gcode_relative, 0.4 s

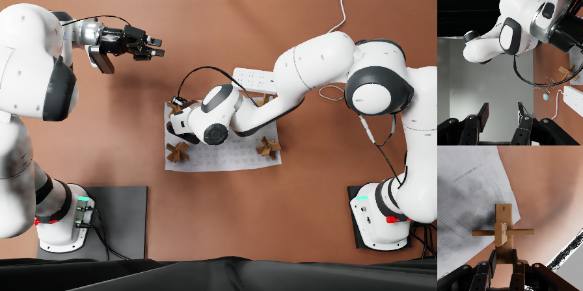R 366 142 71, 64 34 -69, 21 79 58, 27. L 421 193 312, -18 -98 0, 1 0 -100, 46. Camera -165 29 1102, 33 -1 -94, -1 -100 1

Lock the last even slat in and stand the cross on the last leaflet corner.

T1 G91 G1 X-0.2 Y-0.1 Z0.2 A0.0 B0.0 C0.0 S0.5
T2 G91 G1 X-0.4 Y0.2 Z0.3 A0.0 B0.0 C0.0 S45.9
